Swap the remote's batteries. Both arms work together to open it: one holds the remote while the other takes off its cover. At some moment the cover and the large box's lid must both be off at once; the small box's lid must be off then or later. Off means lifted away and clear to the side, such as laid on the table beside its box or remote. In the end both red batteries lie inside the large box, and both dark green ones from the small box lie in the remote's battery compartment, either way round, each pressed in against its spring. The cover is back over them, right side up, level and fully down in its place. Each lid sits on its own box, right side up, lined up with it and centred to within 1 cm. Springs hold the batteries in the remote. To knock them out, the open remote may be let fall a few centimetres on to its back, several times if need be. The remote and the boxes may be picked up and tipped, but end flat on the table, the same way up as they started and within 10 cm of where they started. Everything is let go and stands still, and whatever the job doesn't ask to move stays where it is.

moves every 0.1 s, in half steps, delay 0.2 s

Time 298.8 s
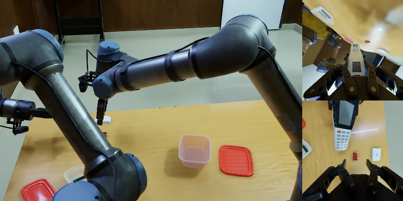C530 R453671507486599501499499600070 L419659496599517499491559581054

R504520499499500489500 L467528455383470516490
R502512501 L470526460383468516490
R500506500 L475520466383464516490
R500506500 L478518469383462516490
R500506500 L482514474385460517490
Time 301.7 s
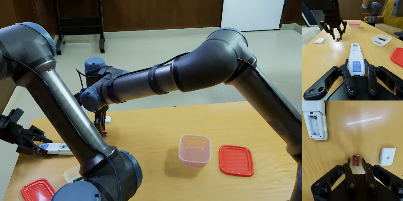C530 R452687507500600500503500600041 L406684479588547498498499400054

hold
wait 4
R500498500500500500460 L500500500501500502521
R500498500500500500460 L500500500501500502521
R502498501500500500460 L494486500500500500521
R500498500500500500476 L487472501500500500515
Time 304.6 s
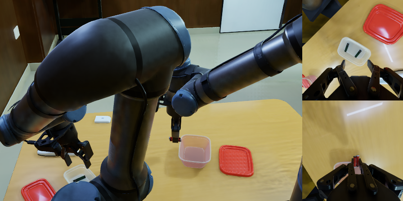C530 R529673479501600500513500599019 L445675443519598499411518543074

R518496495 L531498472505544520500
R509498498 L522500481502530513500
L508500494501512504500
L503500497499506502500
hold
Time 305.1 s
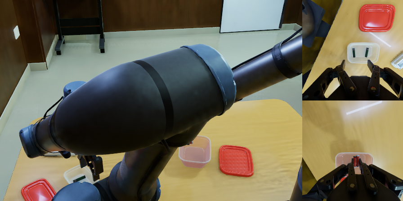C530 R537672476500600500514500599019 L454675435501600500435501576074

hold
hold
R504492499
R507486498
R527490491500502500490
R544498484
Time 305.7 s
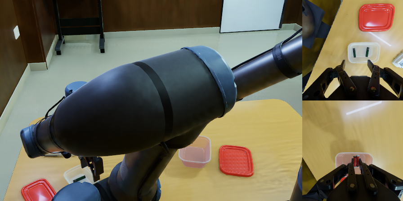C530 R537671476500600500514500599019 L454675435500600499436501577074

R544522486
R527542491499502502490
R511568497
R505580497
R501566498
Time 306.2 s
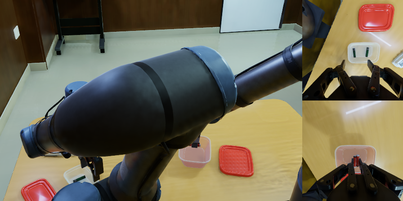C530 R544675474500600501515500599019 L454675435500600500436500577074

R501546498
R501520498
R501510498
hold
hold
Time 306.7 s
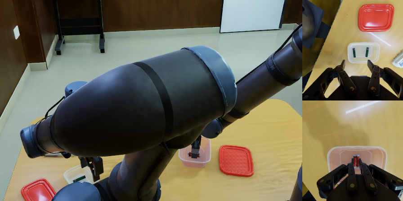C530 R544686473499600500516500599019 L454675435500600500436500577074

R500500500498500499514 L499490502500500500460
R500500500498500499513 L499480504500500500460
R499486502500500500513 L490482514500504500460
R500474500500500500506 L481492524500506500464
R502440501 L468516539500510500481
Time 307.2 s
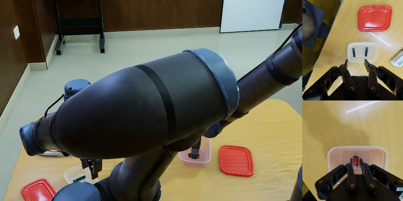C530 R545686473500600499516501599029 L453673435500600500437500577048

R504420501500504500500 L459530547500510500488
R522418496502522501500 L466532538500510500500
R540434491500538500500 L475520528500506500500
R573462479500564500500 L490508512
R593480475500582500500 L496502507
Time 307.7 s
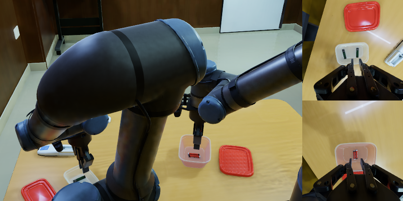C530 R547673472500600500523500597032 L446676443500600500442500582021

R611496468500598500500
R617496469500602500500
R620498466500606500500
R620498466500606500500
R611500468500600500500
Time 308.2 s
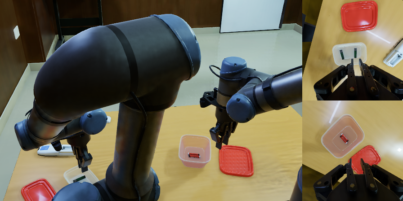C530 R570669466500600500581500559032 L445677445500600500443500582021

R604500472500590500500
R579516477500570500500
R561532482500552500500
R532540490500528500500
R516538496500514500500
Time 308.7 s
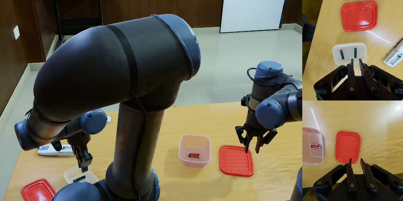C530 R593671459500600500600500492032 L446677445500600500443500582021

R502522501
R502510501
hold
hold
L493498494
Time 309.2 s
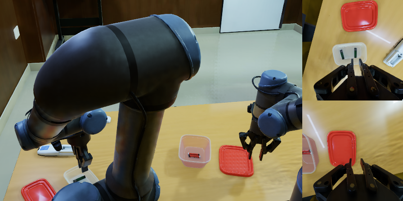C530 R596677459500600500599500483032 L446677445500600500443500582021

L486496490
L478506483
L476518483
L483540487
L492552493
L501548498
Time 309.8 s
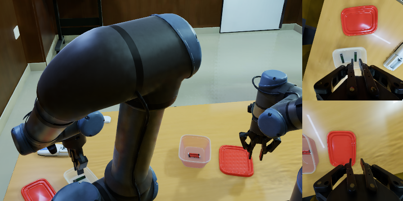C530 R596676459500600500599500483032 L442679442500600500443500582021

L500534500
L500516500
L501508498
hold
hold
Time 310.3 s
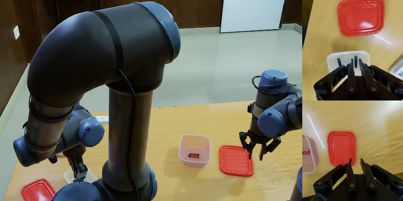C530 R596676459500600500599500483032 L441687442500600500443500582021

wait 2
L500498500500502500479
L500498500500500500479
L500498500500500500480
L500500500500500500490
L500486500500502500490
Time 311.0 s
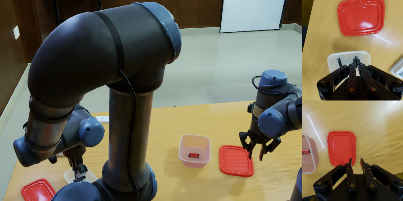C530 R596676459500600500599500483032 L441687442500600500443500582010

L500474500500500500490
L496450507502502501490
L494438513500506500490
L480448540500520500490
L472470561500530500490
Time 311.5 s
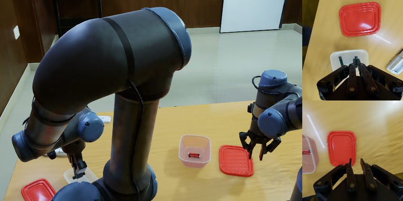C530 R596676459500600500599500483032 L441681442500600500444500583010

L456492594500544500490
L448496614500552500490
L443502625500558500490
L445502619500558500490
L455502597500548500490
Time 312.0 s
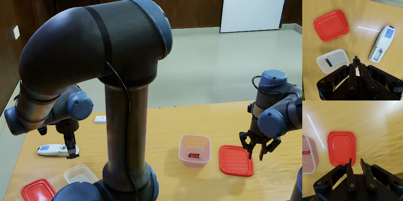C530 R596676459500600500599500483032 L432675461500600500471500596010

L465502579500538500490
L481512544500520500490
L491520524500512500490
L498516506
L499508502
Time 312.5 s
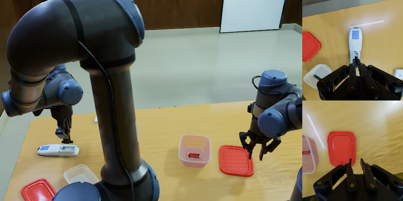C530 R596676459500600500599500483032 L423676479500600500502500600010

hold
hold
L502510499
L502518499
L502522499
L502518501
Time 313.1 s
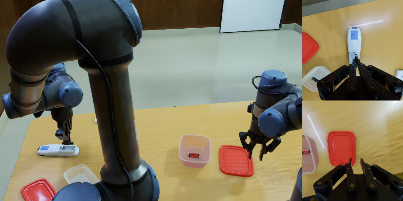C530 R596676459500600500599500483032 L423678480500600501503499600010

L502514501
L502510499
L501506498
hold
hold
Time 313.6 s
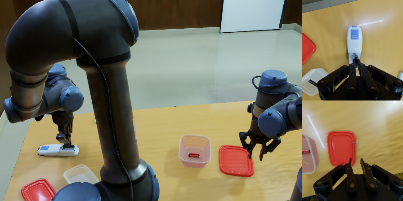C530 R596676459500600500599500483032 L423682480500600501503499600010

hold
hold
L500498500498500499514
L500496500498500499511
L500490500498500499511
L502484501
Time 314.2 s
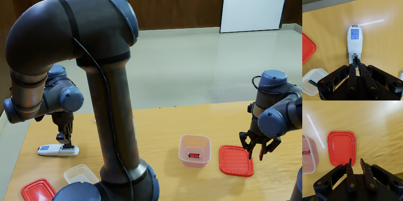C530 R596676459500600500599500483032 L423682480500600500503500600014

L499484510
L496488520
L496500522
L497508516
L498512508
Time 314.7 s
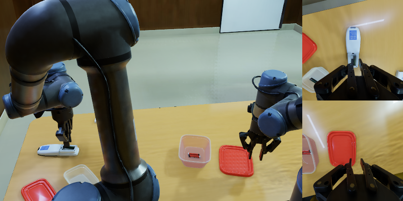C530 R596676459500600500599500483032 L423680482500600500503500600020

L499512504
L499512502
L500512500
L501508498
L502504499
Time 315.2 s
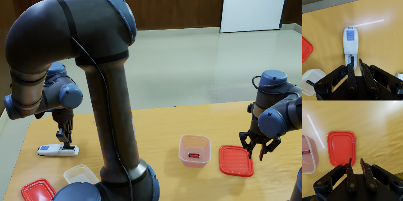C530 R596676459500600500599500483032 L422682483500600500503500600021

L501498498
L501492498
L501484498
L500474500
L499480502
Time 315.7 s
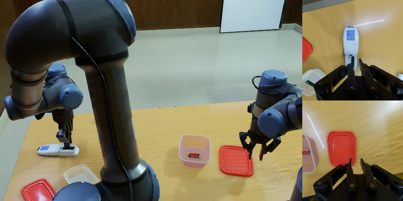C530 R596676459500600500599500483032 L423683483500600499503501600021

L499490502
hold
hold
L501486498
L503472497500498500500
L517466476498488499500
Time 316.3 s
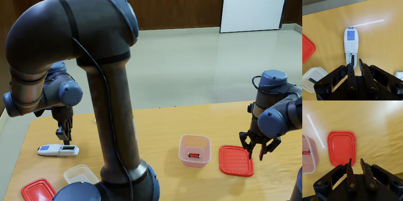C530 R596676459500600500599500483032 L423679483500600499503501600021

L529472456497478497500
L552484421492462493500
L564494400490452493500
L576500380485442494500
L580500373485440494500
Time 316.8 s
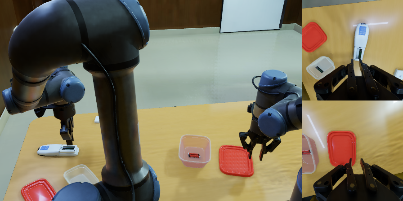C530 R596676459500600500599500483032 L429674473503600496486504599021

L580498375485442494500
L579498379485444496500
L564500402486454498500
L552502419488462499500
L530512453492478498500
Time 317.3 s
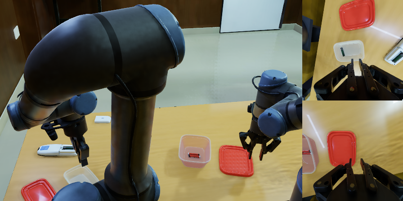C530 R596676459500600500599500483032 L447674445511599488445517582021

L518520472496486499500
L505516491
L501506496
hold
hold
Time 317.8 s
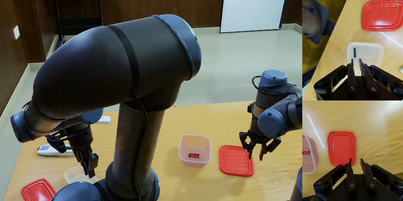C530 R596676459500600500599500483032 L453676437514598485433521571021

hold
L491504489
L481508478
L483530472
L490548476
L500550485
L503540490
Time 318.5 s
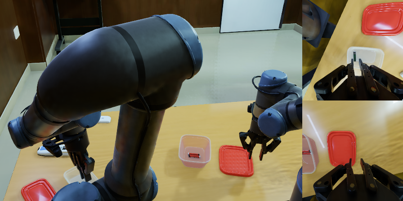C530 R596676459500600500599500483032 L450679433514598485433520571021

L503520497
L503510497
L497500503
L494500507
L491500510
